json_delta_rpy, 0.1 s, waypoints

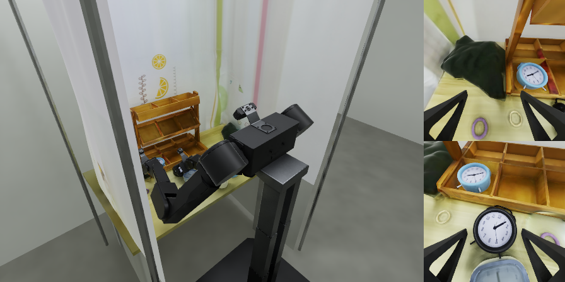R 653 22 51, 72 9 -69, 12 -99 0, 99. L 732 224 110, 79 -2 -61, -3 -100 0, 97. Base. Camera -350 650 1045, 62 -54 -56, -66 -76 0

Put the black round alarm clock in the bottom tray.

{"right": {"position": {"x": 7.3, "y": 2.1, "z": -12.3}, "rotation": {"roll": -0.4, "pitch": 0.2, "yaw": 0.1}}, "left": {"position": {"x": 0.0, "y": -0.2, "z": -0.1}, "rotation": {"roll": 0.1, "pitch": 0.6, "yaw": -0.1}, "grip": 0.98}, "base": {"forward": -0.3, "left": -0.7, "turn_left": 0.0}}
